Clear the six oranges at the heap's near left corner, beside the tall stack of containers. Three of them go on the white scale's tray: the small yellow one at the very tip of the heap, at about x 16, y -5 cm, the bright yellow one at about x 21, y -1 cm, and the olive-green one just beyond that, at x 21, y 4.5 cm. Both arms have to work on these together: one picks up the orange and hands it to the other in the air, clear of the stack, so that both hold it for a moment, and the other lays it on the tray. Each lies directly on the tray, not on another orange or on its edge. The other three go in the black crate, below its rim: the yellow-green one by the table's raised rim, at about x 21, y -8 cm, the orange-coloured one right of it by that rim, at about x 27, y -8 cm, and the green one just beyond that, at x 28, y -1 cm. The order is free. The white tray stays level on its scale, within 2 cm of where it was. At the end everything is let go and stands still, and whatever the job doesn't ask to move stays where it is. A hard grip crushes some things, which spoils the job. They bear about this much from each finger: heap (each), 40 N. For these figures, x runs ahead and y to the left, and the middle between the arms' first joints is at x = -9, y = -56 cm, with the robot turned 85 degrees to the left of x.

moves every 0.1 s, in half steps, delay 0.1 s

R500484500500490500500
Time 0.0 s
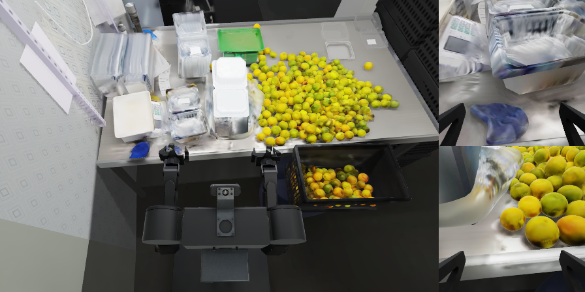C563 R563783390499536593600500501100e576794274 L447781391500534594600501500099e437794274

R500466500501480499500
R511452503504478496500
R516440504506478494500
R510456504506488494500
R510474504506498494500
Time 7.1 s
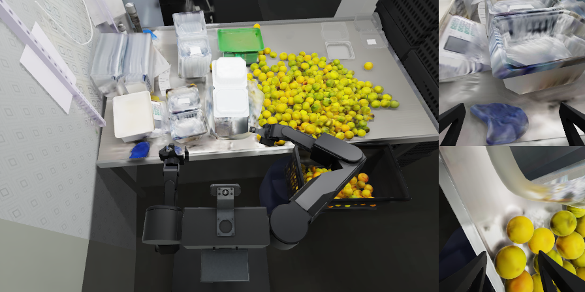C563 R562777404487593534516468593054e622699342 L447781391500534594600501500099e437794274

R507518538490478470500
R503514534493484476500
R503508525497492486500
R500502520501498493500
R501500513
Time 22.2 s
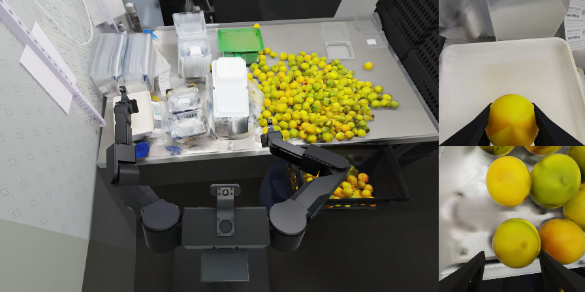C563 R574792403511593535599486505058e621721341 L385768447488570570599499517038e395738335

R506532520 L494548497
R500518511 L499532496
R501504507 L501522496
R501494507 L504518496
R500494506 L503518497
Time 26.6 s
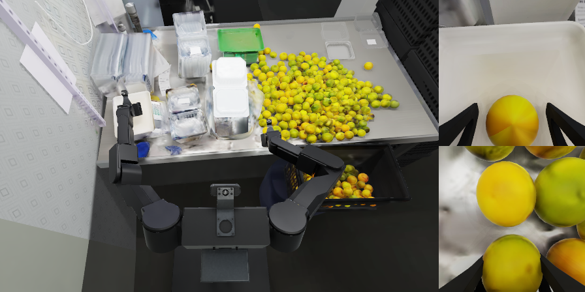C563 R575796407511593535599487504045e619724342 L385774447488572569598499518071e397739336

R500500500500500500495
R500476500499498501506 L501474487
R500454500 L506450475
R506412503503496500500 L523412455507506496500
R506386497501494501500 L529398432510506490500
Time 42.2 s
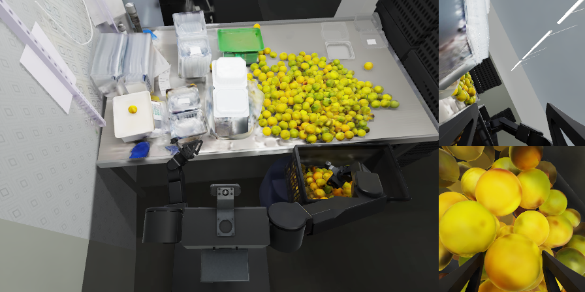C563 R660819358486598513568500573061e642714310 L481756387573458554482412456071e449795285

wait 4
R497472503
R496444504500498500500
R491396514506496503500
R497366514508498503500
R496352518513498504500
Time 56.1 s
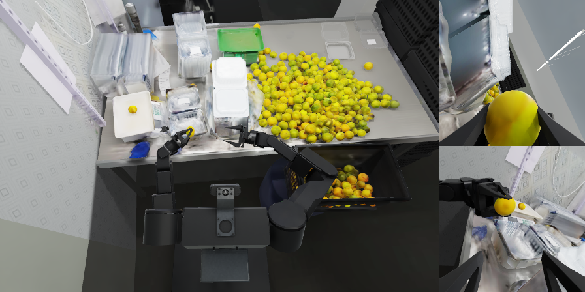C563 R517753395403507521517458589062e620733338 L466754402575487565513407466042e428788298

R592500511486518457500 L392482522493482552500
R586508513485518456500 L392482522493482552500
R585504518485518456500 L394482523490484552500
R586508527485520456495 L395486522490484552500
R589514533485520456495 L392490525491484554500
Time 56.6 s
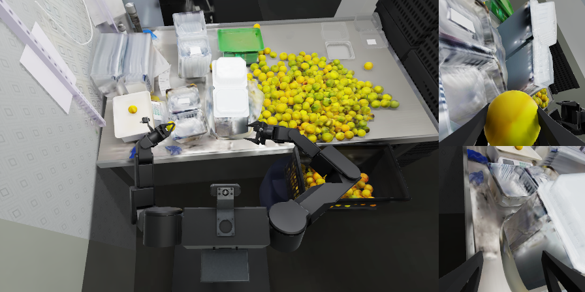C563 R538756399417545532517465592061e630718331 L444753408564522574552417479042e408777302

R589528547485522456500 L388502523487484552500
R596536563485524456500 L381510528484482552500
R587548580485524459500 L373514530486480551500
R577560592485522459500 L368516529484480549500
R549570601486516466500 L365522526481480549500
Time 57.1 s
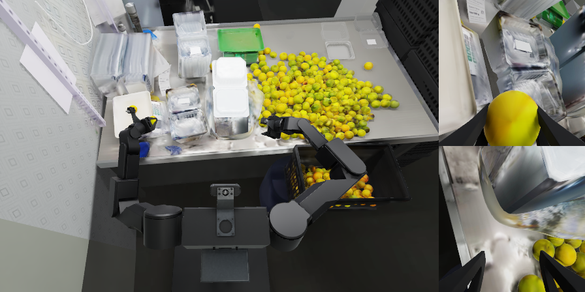C563 R564768413452581535522472594057e627710336 L417754415533555577587451497042e391759308

R540574606489516469500 L360520526483478551500e462438512
R535562592492516477500 L357524526484478549500e470444515
R528546577494512483500 L358528525484480547500
R518520547499506490500 L374526515484482538500
R505502525500504494500 L390518508487482530500
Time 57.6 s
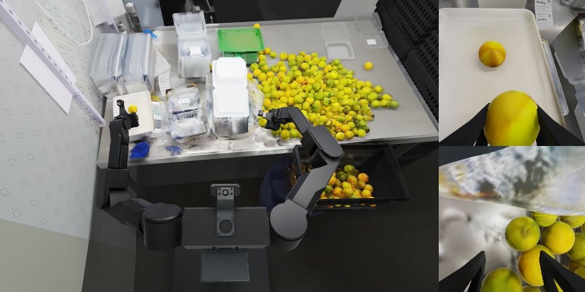C563 R571783431470590532526475593057e613711350 L389759422498570571599491513042e385747312

R499492510 L429510500493488518500
R493492507 L462506496497494506500
R490492507 L472498491
R490492507 L473500490
R491494506 L473500490
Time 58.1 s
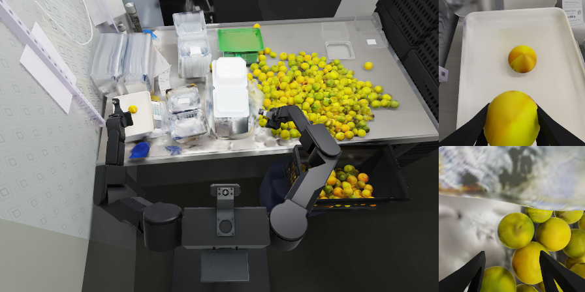C563 R571782431471590533526475593057e611711351 L384760424490571570599498516042e384744314

R494498503 L473500490
L477500491
L489502494
L497502497
hold
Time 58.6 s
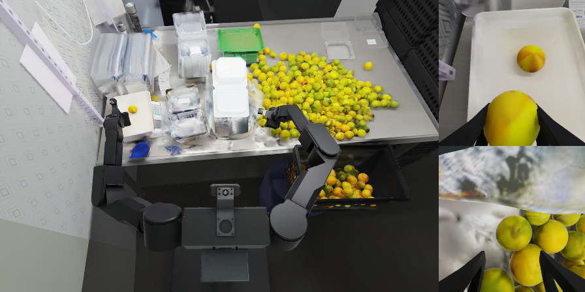C563 R571782432471590532526474593057e609711353 L380760423488571569598499518042e383743313

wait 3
R494522508 L496522510499502499500
R487546515 L494542523500504500500
R482560515 L494560520
R484570510 L506564517
R494564506 L523554514496504496500
R500554506 L523554509496504496500
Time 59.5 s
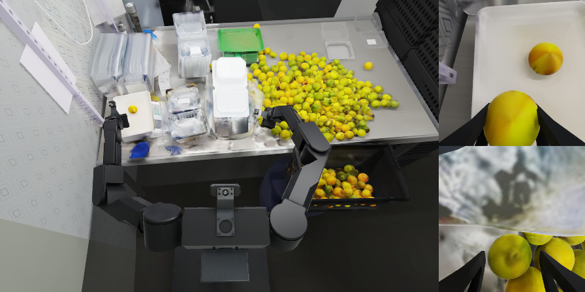C563 R566791437471590533524473593057e603714357 L377769425488571570599500517042e383743314

R503534500 L520534506
R506522494 L518524504
R506516492 L523512509
R506516492 L523510509
R506516492 L523510509
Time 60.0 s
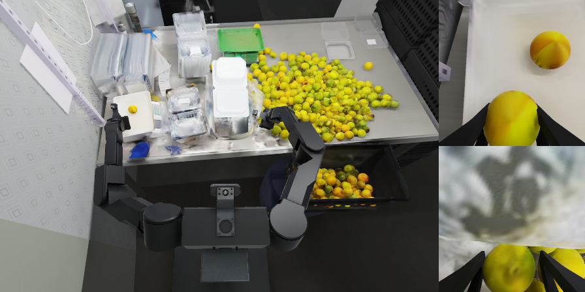C563 R566794438471590533525473593057e599716358 L376772425488571570599500517042e384745314

R504514493 L523510509
R504508496 L517508506
R503504497 L507502504
hold
hold
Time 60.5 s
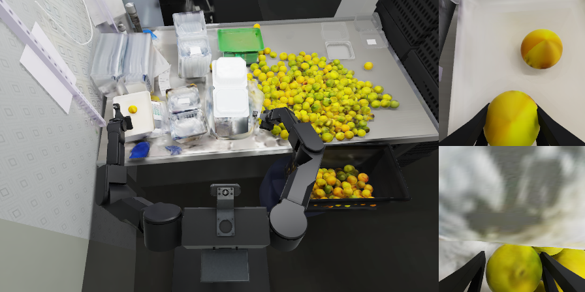C563 R566795437471590533525474593057e599717358 L379773426490571569599499516042e385746315

hold
hold
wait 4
R500500500501500501495 L500500500500500500531
R500500500500500500495 L500500500500500500531
R501500499500500500492 L500500500500500500520
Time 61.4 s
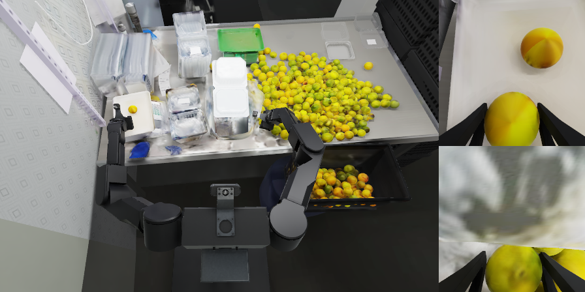C563 R566796437471590533526474593052e599717358 L379774426490571569599499516069e385746315

R500498500500500500492
R500498500500500500492
R501498501500500500492
R500498500500500500492
R501498501500500500492
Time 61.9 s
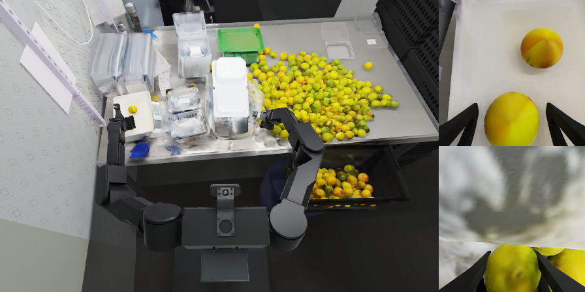C563 R566796437471590533526474593044e599717358 L379774426490571569599499516071e385746315

R501498501500500500495
R501498501500500500506
R501476501501500501500 L501476487
R499454501501500504500 L504452476
R499414499506498509500 L524414459506504497500
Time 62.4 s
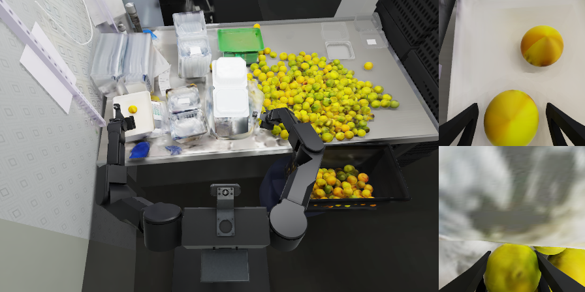C563 R566795435472591531525476594044e602715356 L381772425491573568599498516071e385746313

R499378504510496513500 L530390442509504492500
R482362481514490523500 L563410444513510479500
R469370457518488530500 L601434457517516466500
R458402415520484534500 L622468461516518459500
R450424395521482538500 L636480467516518456500e541576482
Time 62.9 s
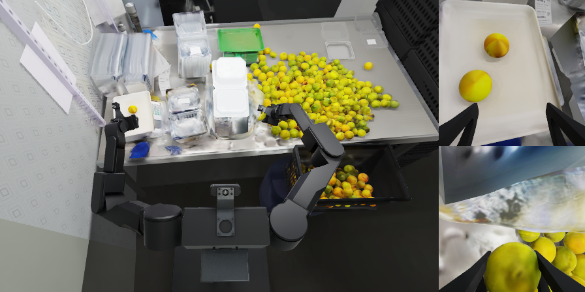C563 R564768428454580539526470592044e617709346 L398755414513566574596473508071e384750306

R429446382520476543500 L636486467516518453500e552584485
R419464381518474544500 L629486465517518452500
R405464398521476544500 L608492461517516455500
R400464416522478543500 L604492460516516453500
R387470434521476541500 L601498460514516452500
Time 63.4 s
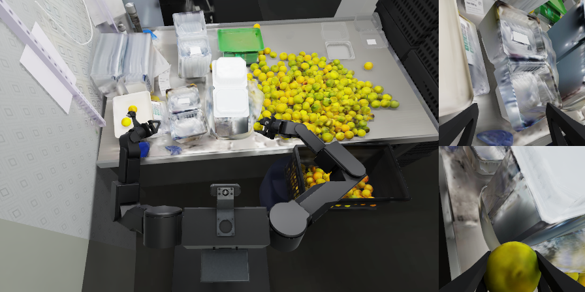C563 R546758405422547541525463590044e630715332 L429755407548544576576435490071e398768302

R380476447520478543500 L599496461514516452500
R369480467521480544500 L591500461514516452500
R353484468521476544500 L589502460514516452500
R353486474518476544500 L584508460513514453500
R363484481518480544500 L584508460513514453500
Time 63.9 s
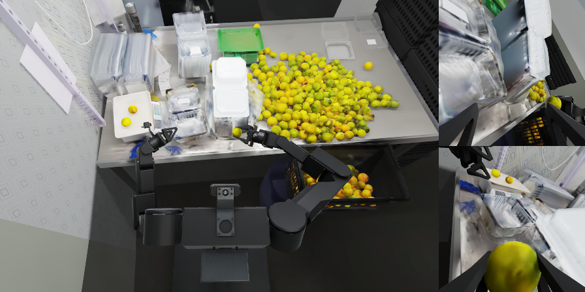C563 R516753396405506530524456586044e621730337 L454754399572508569539413470071e417784295

R370488491518484541500 L581510460512514452500e603550462
R374492495518486541500 L578514462509514452500e605544464
R397494498514488534500 L575520468506512449500
R418500499508490526500 L572526468506514452500
R460502505506498511500 L564526474504512462500
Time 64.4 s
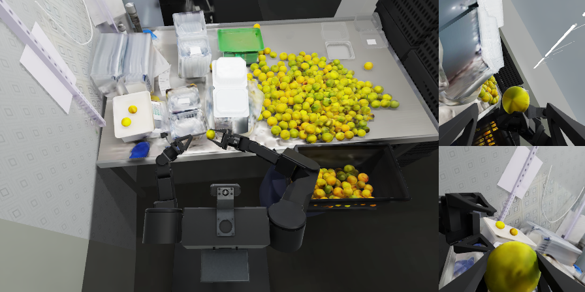C563 R488749392406470515528452583044e602744347 L474753389574467558495411455071e439793288

R487508510 L554526481500510472500
R499504504 L524516487499506484500
R499504504 L506514494496502496500
R499504504 L494510497
R497502503 L494508497
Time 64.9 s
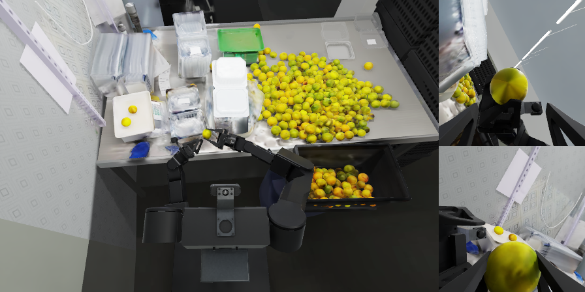C563 R487750393406470516530452582044e598746348 L482755387572457554482413454071e449795286

L494508497
L494508497
L494508497
L496506499
hold
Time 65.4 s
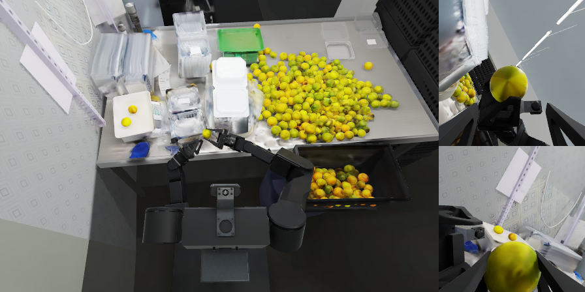C563 R487750393406470516530452582044e598746348 L482756387572457554482412455071e449795286

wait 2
L513494513
L527488527
L542476537
L552460541e505492557
L549460533504502496500e498492547
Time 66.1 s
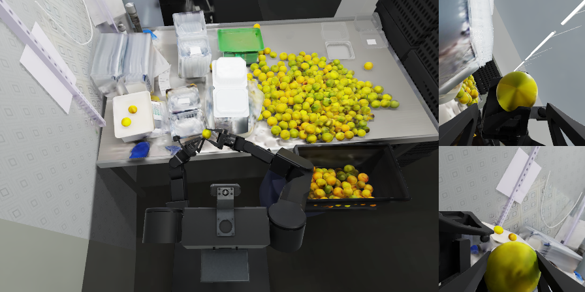C563 R487750393406470516530452582044e598746349 L486754393571458556482412456071e450795289

L541476521
L518488513
L510490507
L504490504503500500495
L504490504503500500495
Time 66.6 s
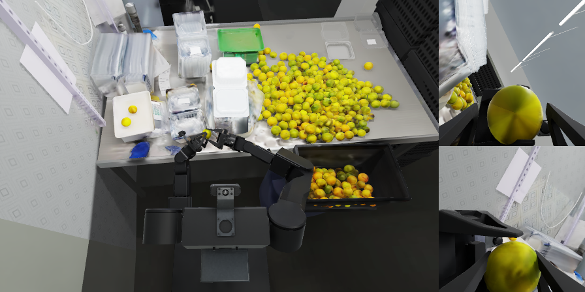C563 R487750393406470516530452582044e598746349 L491752395572457555481412456070e450794294

L504490504501502501492
L506492503501502501492
L503494500503500500492
L500498500501500501492
L500500500500500500492
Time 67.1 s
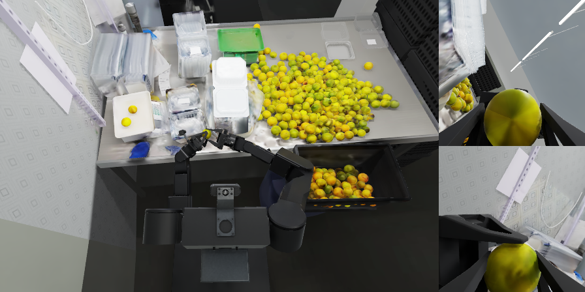C563 R487750393406470516530452582044e598746349 L491751395572457554481412456056e450794295

L500500500500500500492
L500500500500500500492
L500498500500500500492
L500500500500500500492
L500498500500500500492
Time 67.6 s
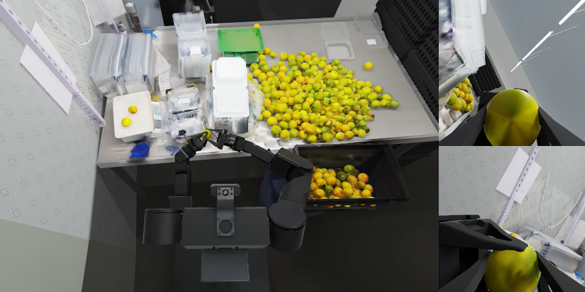C563 R487750393406470516530452582044e598746349 L491751395572457554481412456043e450794295

L500498500500500500495
L500500500500500500495
L500498500500500500506
hold
hold
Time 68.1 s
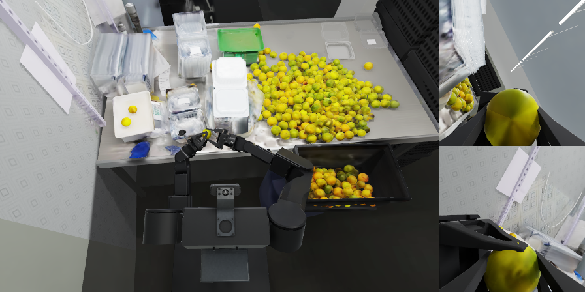C563 R487750393406470516530452582044e598746349 L491751395572457554481412456043e450794295

hold
R501500499500500500525
R501500499500500500525
R501500499500500500516
hold
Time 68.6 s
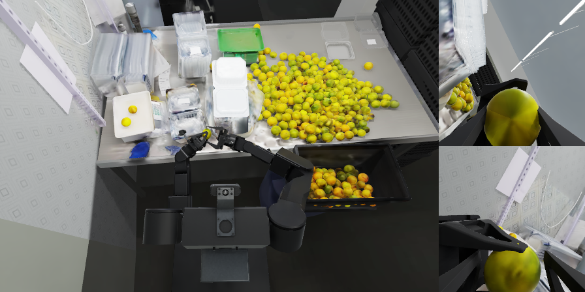C563 R487750394406470516530452582067e598746348 L491751395572457554481412456043e450794295

hold
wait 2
R530498499499502496500 L475504503500498506500
R558494496497502491500 L448508507499498510500
R606492496493508479500 L401508516496490524500
R636488504489514469500 L365506526491484537500
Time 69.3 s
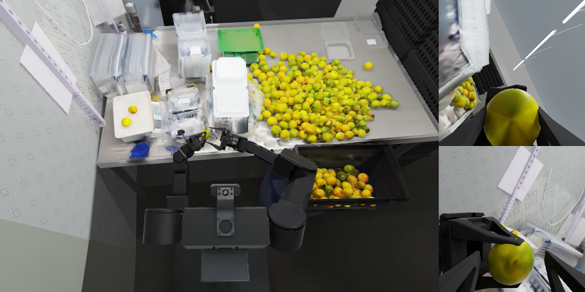C563 R495753393404479520528453584068e606741345 L485754397574464557487410459043e443792296

R639478507490514462500 L365490526493482547500
R624480509490516456500 L384478525495482549500
R607488509488516453500 L398474522495484549500
R600500508485514453500 L398478522494484551500
R595500513486516455500 L397478523493482552500
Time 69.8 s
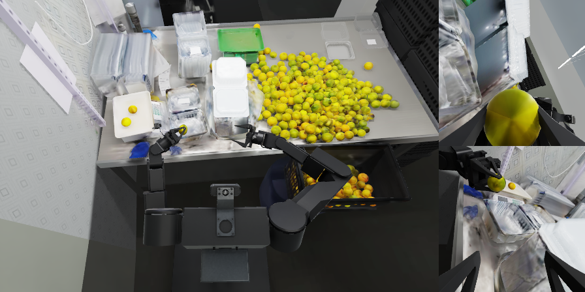C563 R526753396408522534521454586068e627723334 L457755404573503569532410471043e419783299

R596500518486518455500 L401478525491484551500
R597500516485516453495 L411480523493486549500
R600502519485518453495 L411488526491486551500
R600506528486520455500 L412498528487486549500
R604512532485520453500 L408504532487484549500
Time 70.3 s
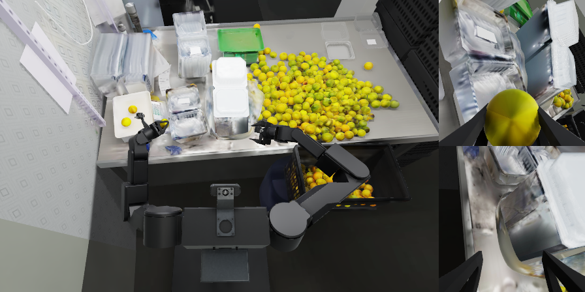C563 R548757399432562539514459590063e633709329 L434752411553539576572432485043e400769306

R603520536485522453500 L408512535486482548500
R600524542485522453500 L409516536486482548500
R592538544483520455500 L411518538486482548500
R583546550483520455500 L411520538484482547500
R570558557483520455500 L411524538484482547500
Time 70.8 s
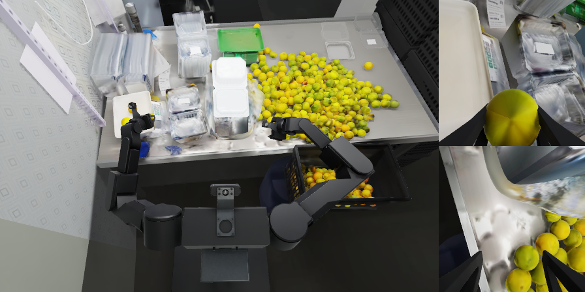C563 R571765407469588537514466593063e631703332 L416755419522561576594465501043e390755312

R570568563483520455500 L412526539484482547500
R558564556486516463500 L426526531486484537500
R546554550492514472500 L440522522489486528500
R531528528496508484500 L462516510493492516500
R515512510497504494500 L479508501496496504500
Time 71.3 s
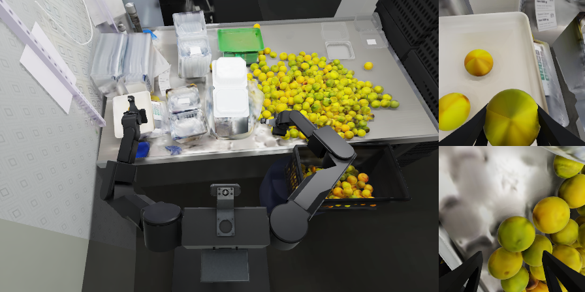C563 R583780419503596528516472595063e619704345 L401760428491570570599498514043e388746320

R508504500 L486502497
R506504500 L487502499
R506504500 L487500499
R504504499 L487500499
L489500497
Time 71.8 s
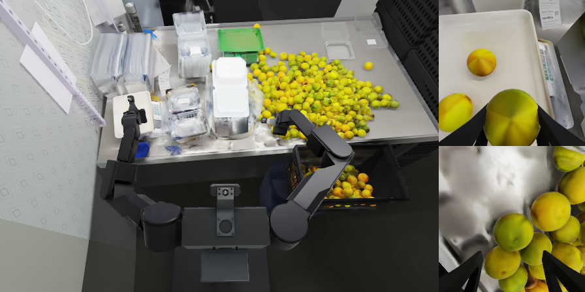C563 R585781419503596527517472595063e618704346 L400760428490571570599499515043e388745320

L492500497
L496500499
hold
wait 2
R501524507 L501522510500496500500
R504548513 L503544520500490500500
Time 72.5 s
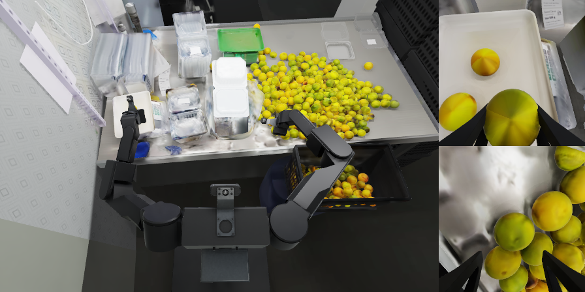C563 R584781420502596528516472595063e617705347 L398760427489571570599500516043e389746321

R508564511 L510560518499492499500
R508564509 L530566516497498494500
R510548510 L530558507
R507538510 L520558500
R507524504 L518542499
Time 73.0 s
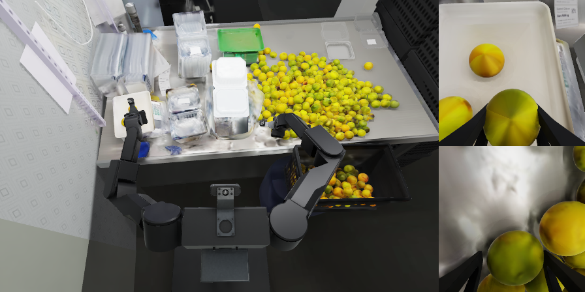C563 R585794423503596528516472595063e613709350 L397769430484570569597500522043e391748322

R506516497 L520528500
R506506497 L523516503
R504504499 L523516503
R504504499 L523516503
R503504497 L524516502
